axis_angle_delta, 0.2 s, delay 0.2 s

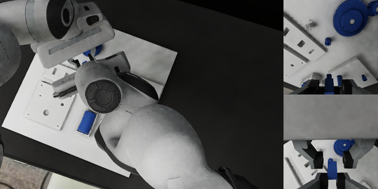R 509 162 97, 36 35 -86, 67 -74 -2, 10. L 529 179 102, -40 -36 -84, 68 -73 -1, 29. Camera 268 -56 1109, 21 6 -98, 28 -96 0

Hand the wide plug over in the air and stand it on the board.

right position: 0.0 -0.1 0.0; rotation: -0.94 -0.07 0.32 0.6; gripper: 0.0
left position: 0.1 0.1 0.0; rotation: -0.10 -0.99 0.00 0.5; gripper: 2.8
